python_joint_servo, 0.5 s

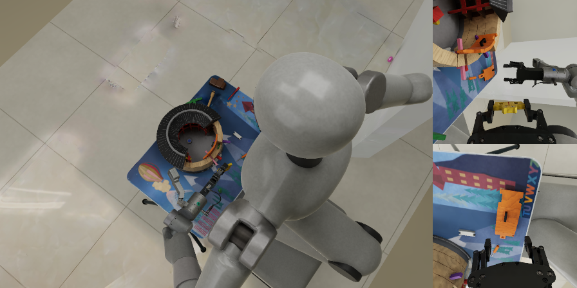R joints -35 43 -21 -117 130 -24 -55, 148 -213 92, 9 14 -99, -98 -14 -11, 56. L joints 7 45 45 -88 -78 36 -38, 186 41 168, 5 -96 -29, -6 -29 95, 49. Camera 14 285 1431, 19 -23 -95, -78 -63 0
right.servo_j([-0.608, 0.751, -0.375, -2.047, 2.265, -0.415, -0.968])
right.gripper.move(0.056)
left.servo_j([0.120, 0.791, 0.793, -1.534, -1.367, 0.637, -0.655])
left.gripper.move(0.049)

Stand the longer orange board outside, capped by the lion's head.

right.servo_j([-0.563, 0.637, -0.259, -1.903, 2.330, -0.396, -1.073])
left.gripper.move(0.008)
